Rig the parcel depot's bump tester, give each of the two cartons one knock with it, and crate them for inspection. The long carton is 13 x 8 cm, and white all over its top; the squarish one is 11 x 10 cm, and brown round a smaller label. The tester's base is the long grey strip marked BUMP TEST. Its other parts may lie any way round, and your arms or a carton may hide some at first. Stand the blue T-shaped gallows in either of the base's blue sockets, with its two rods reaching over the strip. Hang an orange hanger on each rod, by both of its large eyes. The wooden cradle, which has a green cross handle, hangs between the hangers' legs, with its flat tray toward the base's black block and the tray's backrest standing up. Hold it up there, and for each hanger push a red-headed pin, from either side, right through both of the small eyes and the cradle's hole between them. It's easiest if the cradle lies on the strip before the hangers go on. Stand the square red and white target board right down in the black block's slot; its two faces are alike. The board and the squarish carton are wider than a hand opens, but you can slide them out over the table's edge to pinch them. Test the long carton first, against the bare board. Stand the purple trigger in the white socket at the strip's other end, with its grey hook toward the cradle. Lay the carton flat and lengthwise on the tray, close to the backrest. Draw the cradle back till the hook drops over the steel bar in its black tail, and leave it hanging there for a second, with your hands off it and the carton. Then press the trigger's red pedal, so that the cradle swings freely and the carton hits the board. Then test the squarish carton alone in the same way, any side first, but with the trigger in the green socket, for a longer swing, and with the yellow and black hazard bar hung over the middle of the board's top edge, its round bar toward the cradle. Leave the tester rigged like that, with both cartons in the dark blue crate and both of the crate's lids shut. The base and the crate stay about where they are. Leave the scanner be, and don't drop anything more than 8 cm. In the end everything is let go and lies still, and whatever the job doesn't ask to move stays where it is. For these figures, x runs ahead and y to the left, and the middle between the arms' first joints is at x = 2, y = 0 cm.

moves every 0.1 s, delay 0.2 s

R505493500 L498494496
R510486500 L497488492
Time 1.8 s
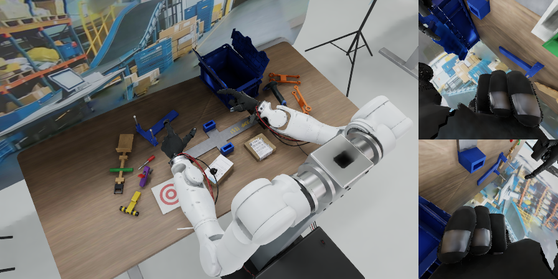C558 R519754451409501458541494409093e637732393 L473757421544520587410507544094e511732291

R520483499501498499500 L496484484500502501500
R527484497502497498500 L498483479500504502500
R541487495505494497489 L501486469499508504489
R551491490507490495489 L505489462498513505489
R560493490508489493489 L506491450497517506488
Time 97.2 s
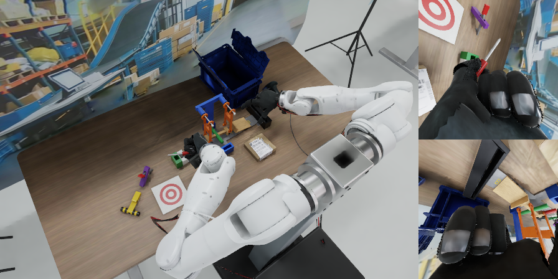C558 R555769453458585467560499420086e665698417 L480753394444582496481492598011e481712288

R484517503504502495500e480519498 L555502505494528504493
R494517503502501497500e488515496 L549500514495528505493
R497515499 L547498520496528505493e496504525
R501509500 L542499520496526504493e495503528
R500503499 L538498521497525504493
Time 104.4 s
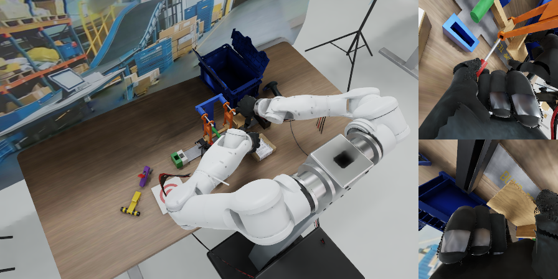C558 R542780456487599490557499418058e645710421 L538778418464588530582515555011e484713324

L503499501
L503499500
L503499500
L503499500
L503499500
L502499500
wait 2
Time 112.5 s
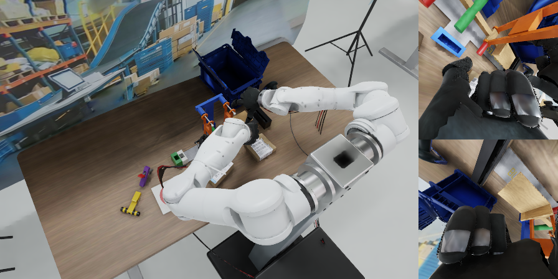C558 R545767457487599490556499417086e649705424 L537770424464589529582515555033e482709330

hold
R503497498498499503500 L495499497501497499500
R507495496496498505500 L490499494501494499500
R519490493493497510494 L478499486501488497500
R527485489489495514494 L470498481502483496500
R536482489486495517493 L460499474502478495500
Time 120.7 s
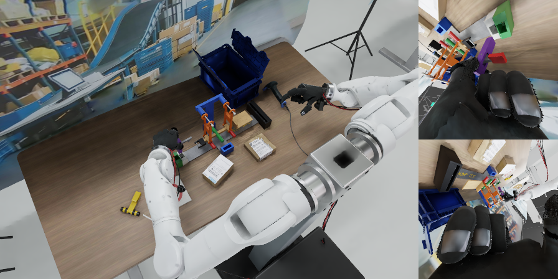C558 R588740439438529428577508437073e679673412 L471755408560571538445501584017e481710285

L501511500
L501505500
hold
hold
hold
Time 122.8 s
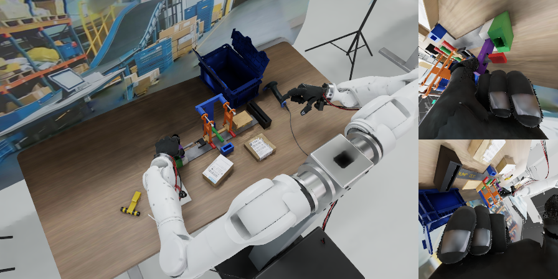C558 R588740439438529428577508437073e679673412 L471766407561569539445501584017e484714287

L500507500
L500508500
L500506500
L500506500
L500507500
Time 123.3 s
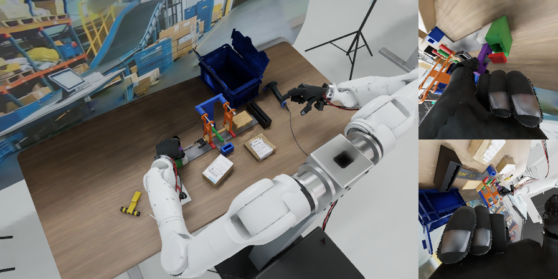C558 R588740439438529428577508437073e679673412 L471770407561569539445501584017e485715288

L500508500
L500506500
L500503500
L500500500500500500490
hold
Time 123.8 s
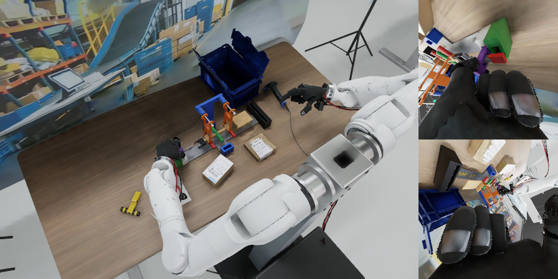C558 R588740439438529428577508437073e679673412 L471772408561569539446500584017e485716289

hold
hold
L500500500500500500529
L500500500500500500529
L500500500500500500517
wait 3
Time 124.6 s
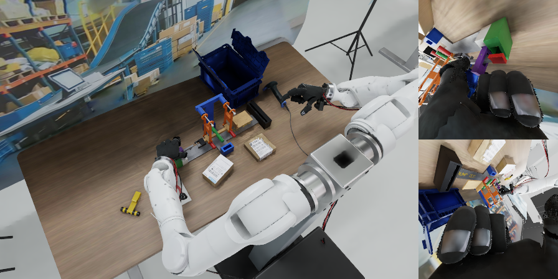C558 R588740439438529428577508437073e679673412 L471772408561569539446500584038e485716289

hold
L499498499
L498496499
L494484496
L490472494
L487467493
L488468492
L493481495
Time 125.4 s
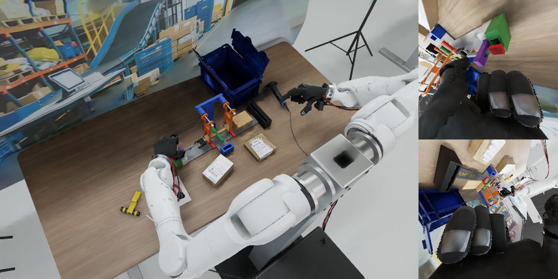C558 R588740439438529428577508437073e679673412 L469764406562568539446501584038e483713287

L497493498
hold
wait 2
L498504493497499500507
L496508487495497500507
L491516473491494501516
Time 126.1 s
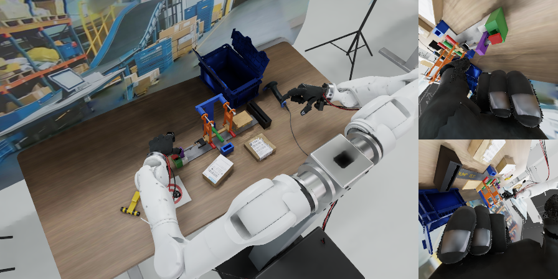C558 R588740439438529428577508437073e679673412 L467758404561569539445501584040e481709283

L488522462487493502514
L486528452484491502516
L485530449483490502511
L488528454484492501506
L490523461486493501500
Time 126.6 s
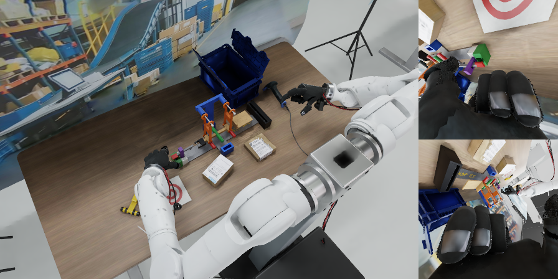C558 R588740439438529428577508437073e679673412 L460768387555577532434516574064e481703275

L493518474491495501500
L495517483495497501500
L497517492497498500500
L499517496
L501509500
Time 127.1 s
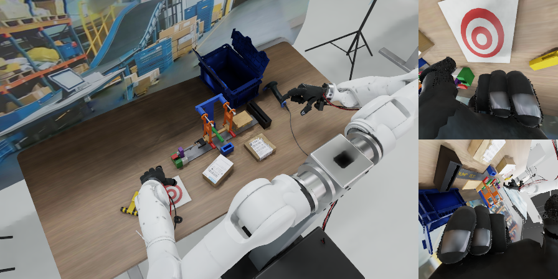C558 R588740439438529428577508437073e679673412 L456779373551583523427527563067e480698270

L500502501
L499499502
hold
hold
hold
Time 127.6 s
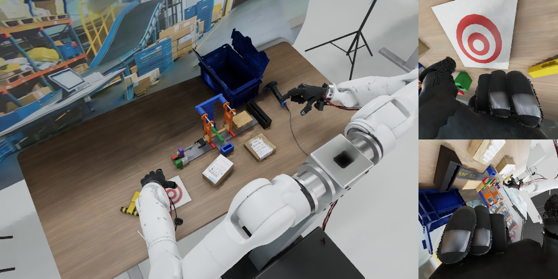C558 R588740439438529428577508437073e679673412 L456782372551583522427528562067e481700271

hold
L501507500
L501513499
L502514498
L501510499501500500500
L500505500
L501505499
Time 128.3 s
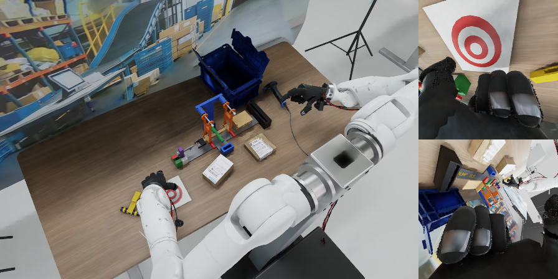C558 R588740439438529428577508437073e679673412 L456786372551583522427528562067e482702272

L501507499
L501506500
L500506500
L500507500
L501505499
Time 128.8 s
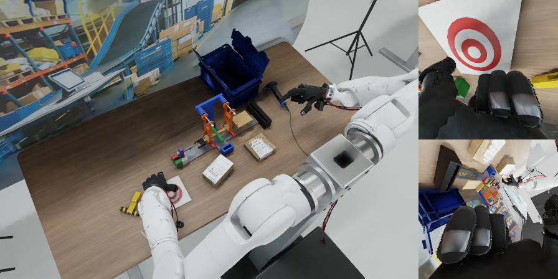C558 R588740439438529428577508437073e679673412 L457789372551583523427527563067e483704273

hold
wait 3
Le510511499
Le520522498
Le526527499
Le519519501
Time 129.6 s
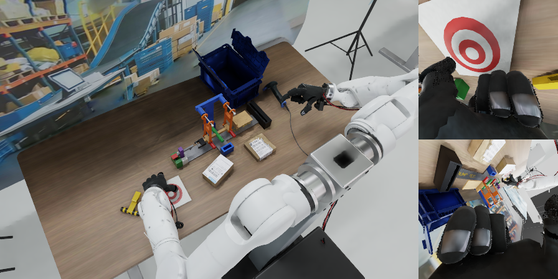C558 R588740439438529427577508437073e679673412 L456790372550584522427527563067e485707273

hold
hold
hold
hold
hold
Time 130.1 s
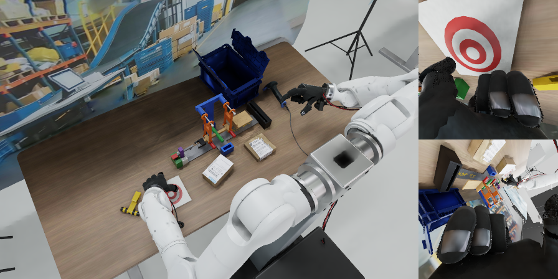C558 R588740439438529427577508437073e679673412 L457791372550583523427527563067e491713272

L502501495
L504501491
L507500487
L509500483
L510501482
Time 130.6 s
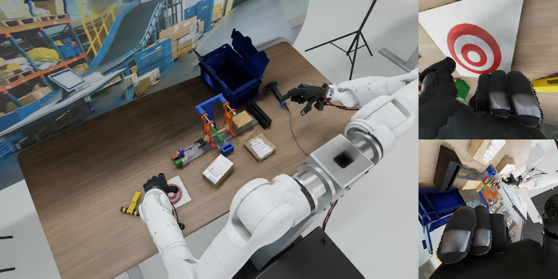C558 R588740439438529427577508437073e679673412 L458791370551583523427527563068e492712271

L510501482
L509500482
L509500481
L509500481
L510501482
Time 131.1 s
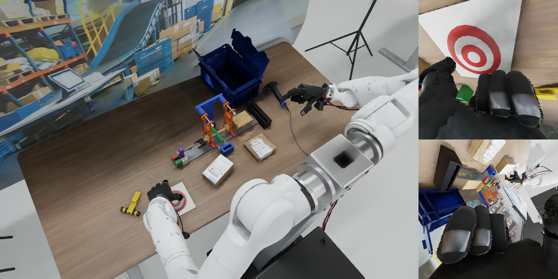C558 R588740439438529427577508437073e679673412 L463791361551583523427527563068e494708263

L510501482
L510501481
L509500482
L509500482
L510500482
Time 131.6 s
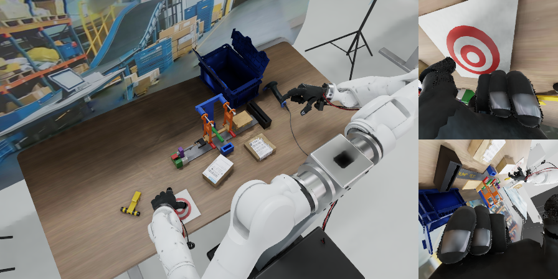C558 R588740439438529427577508437073e679673412 L467791353551583523427527563068e496702257

L510500482
L510501481
L509501482
L510501482
L510501481
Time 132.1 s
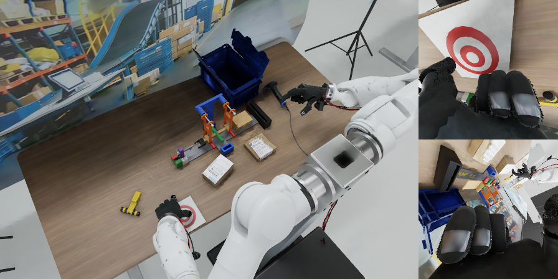C558 R588740439438529427577508437073e679673412 L472790345551583524427527563068e499697251

L510501481
L510501481
L509501485
L507501488
L502499495
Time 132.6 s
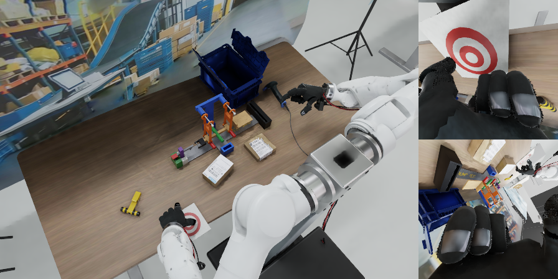C558 R588740439438529427577508437073e679673412 L477790336550583523427527563068e502692247

L499496501
L498480504
L497465504
L496474504
L498491502
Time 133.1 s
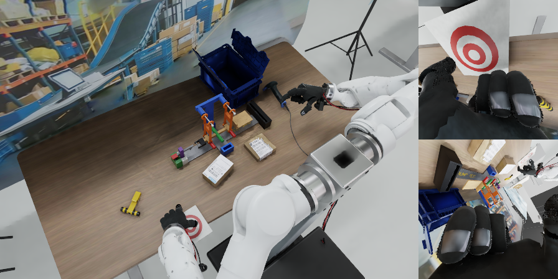C558 R588740439438529427577508437073e679673412 L478788335552583522427529562068e503690245

hold
L499498502
L499498501
L499498501
L499498501
L499499501
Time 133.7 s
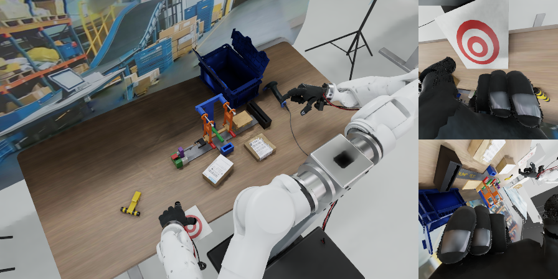C558 R588740439438529427577508437073e679673412 L477782335551583523427528563068e504686244

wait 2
L502500497500498498493
L504500493501495495493
L510500484503489491481
L513501477504484487484
L516502471505481484484
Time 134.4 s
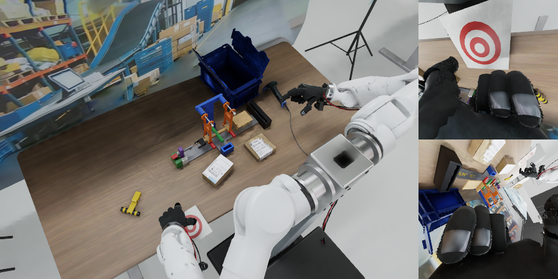C558 R588740439438529427577508437073e679673412 L478781335553581525426529561063e505686243

L516501469505479483489e546501489
L517502466504478483491e550501491
L517502467505478483500
L517502468505478483500
L518503468505479483500e541498500
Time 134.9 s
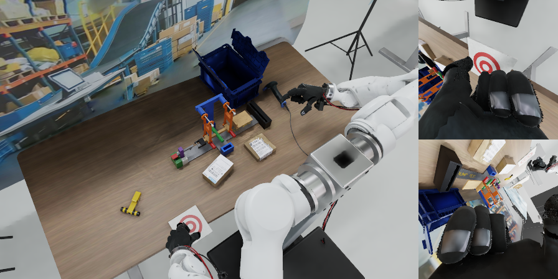C558 R588740439438529427577508437073e679673412 L486781322560561552420547538031e525686238

L516503471505479483500e541502503
L512502475505478483500
L509502480505479483500
L508503483505479482500e528505507
L506504488505479482500e529510509
